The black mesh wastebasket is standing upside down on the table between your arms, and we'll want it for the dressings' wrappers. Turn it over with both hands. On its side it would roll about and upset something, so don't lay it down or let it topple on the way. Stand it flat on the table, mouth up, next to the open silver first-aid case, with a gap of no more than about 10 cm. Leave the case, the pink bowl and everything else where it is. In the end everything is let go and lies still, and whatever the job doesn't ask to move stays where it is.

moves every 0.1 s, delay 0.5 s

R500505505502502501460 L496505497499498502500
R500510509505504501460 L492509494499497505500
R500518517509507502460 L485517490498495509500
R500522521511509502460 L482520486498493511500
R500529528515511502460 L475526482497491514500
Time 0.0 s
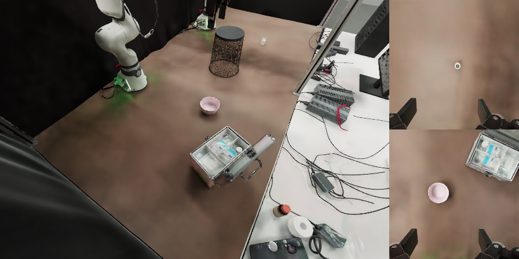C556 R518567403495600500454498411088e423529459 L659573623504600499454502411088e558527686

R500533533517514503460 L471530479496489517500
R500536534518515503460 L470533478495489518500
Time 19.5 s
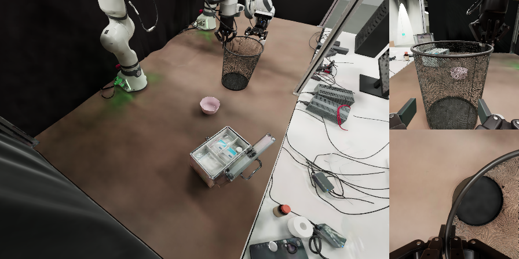C556 R546634494507600497596493473009e429530476 L596639527450518415414500551088e580548659

R500494499
hold
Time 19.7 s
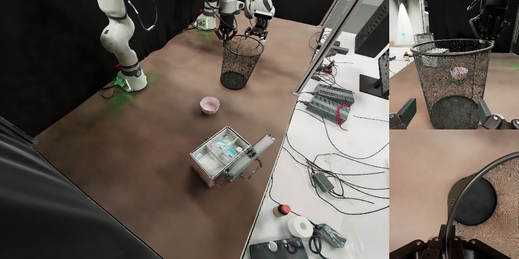C556 R546630494510599497596490473009e427529476 L596639527450518415414500551088e580548659

R501498499
R501498499
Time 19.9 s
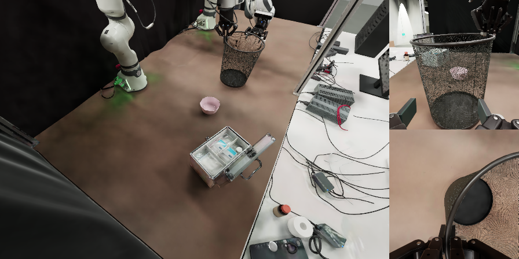C556 R546625494512599496596487473009e424528477 L596639527450518415414500551088e580548659

R501498499
R501498500
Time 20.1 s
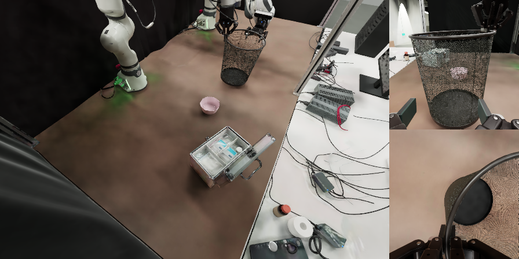C556 R546623494513599496595487474009e423528477 L596639527450518415414500551088e580548659

hold
hold
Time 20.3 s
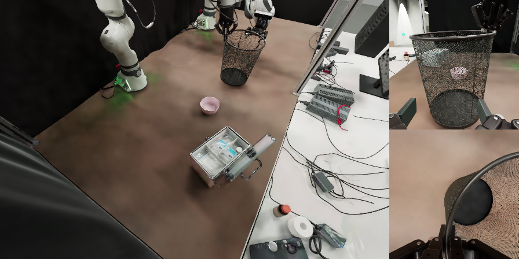C556 R546623494513599496595487473009e423528477 L596639527450518415414500551088e580548659

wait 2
R501499492
R503499484
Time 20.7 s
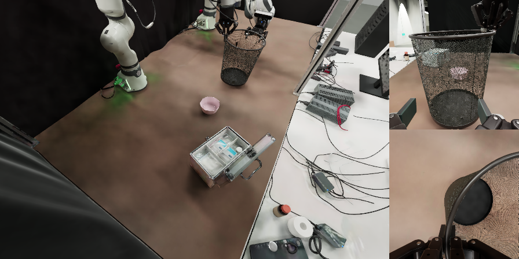C556 R546623494513599496595486473009e423528477 L596639527450518415414500551088e580548659

R505498471
R506498466
R508498457
R508498450501500499491
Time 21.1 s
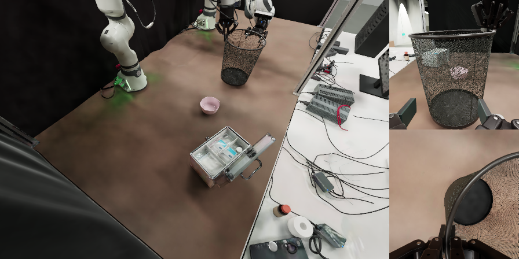C556 R546623494513599496595486474009e423528477 L596639527450518415414500551088e580548659

R508499445
R507499446
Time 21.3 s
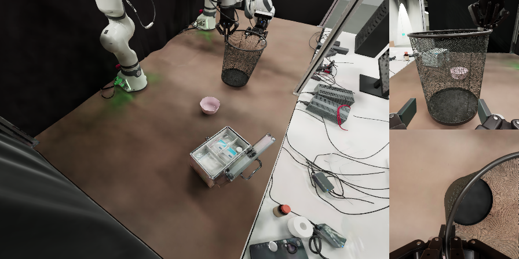C556 R547622489513599495595486474009e423528476 L596639527450518415414500551088e580548659

R507500448500500499491
R507500447
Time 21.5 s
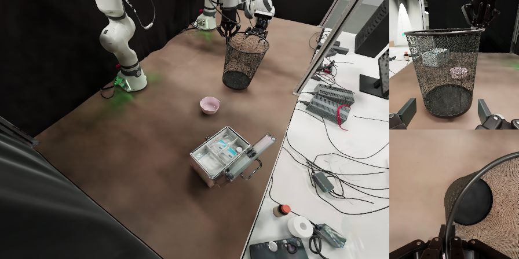C556 R548622481513599495595486474009e423528475 L596639527450518415414500551088e580548659

R505501446
R505502447
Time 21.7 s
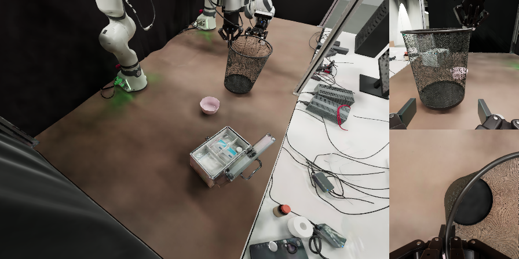C556 R550621470514599495595485473009e424528473 L596639527450518415414500551088e580548659

R504503447
R504503447501499499491
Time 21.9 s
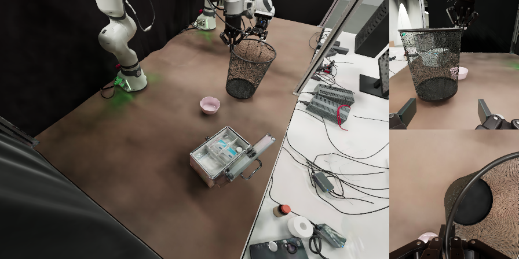C556 R551621458514599495595485473009e425529470 L596639527450518415414500551088e580548659

R503504446
R502505446
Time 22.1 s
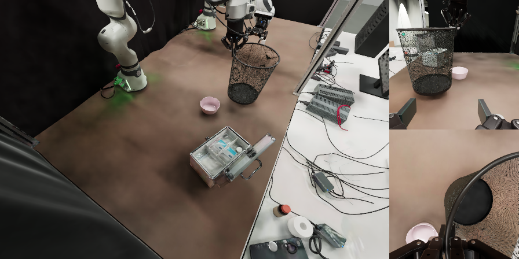C556 R552621446515599495595484473009e426529468 L596639527450518415414500551088e580548659

R502507451
R501508457500500499491
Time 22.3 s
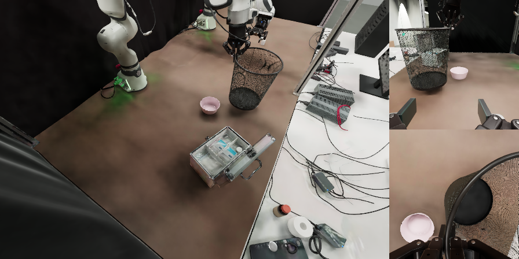C556 R552622435515599495595484473009e428530465 L596639527450518415414500551088e580548659

R501508465
R500508468
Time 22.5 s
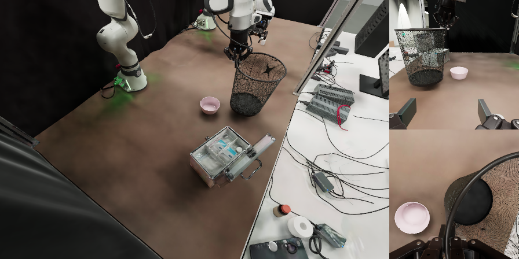C556 R553622423516599495595483474009e430532462 L596639527450518415414500551088e580548659

R500509474
R500509478
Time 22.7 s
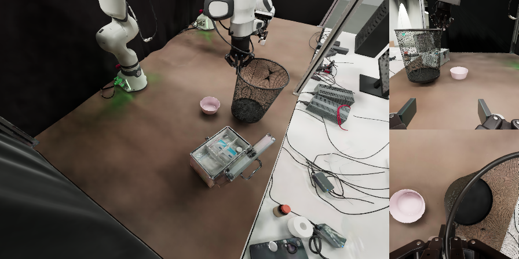C556 R553624412516599495595483474009e433533459 L596639527450518415414500551088e580548659

R500507486
R501505490
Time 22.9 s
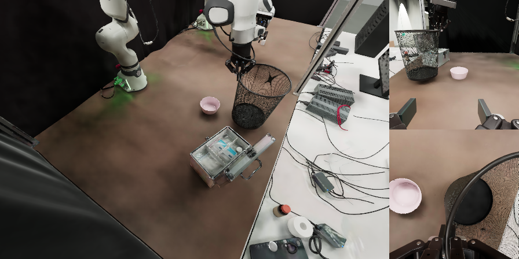C556 R552625403517598495595483474009e435535456 L596639527450518415414500551088e580548659

R501503495
R502502499
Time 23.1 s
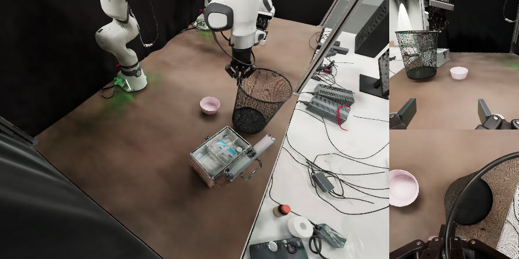C556 R552627397517598494595482474009e436536453 L596639527450518415414500551088e580548659

R502501501
R502500501
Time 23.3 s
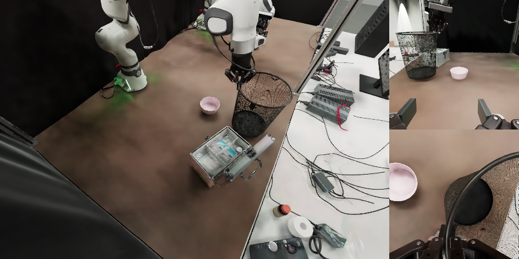C556 R551629393517598495595483474009e437538452 L596639527450518415414500551088e580548659

hold
hold
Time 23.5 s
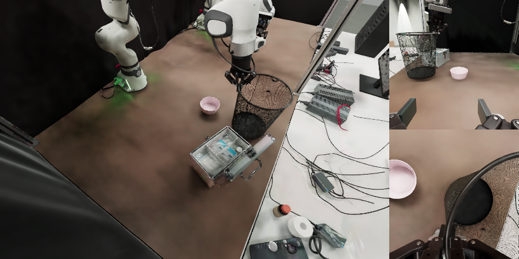C556 R551630391517598495595483474009e437538451 L596639527450518415414500551088e580548659

hold
hold
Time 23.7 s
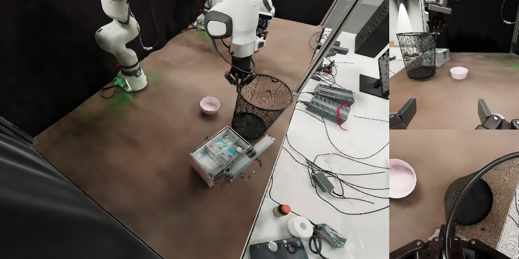C556 R551630391517598495595482474009e438538451 L596639527450518415414500551088e580548659

hold
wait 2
R500503500
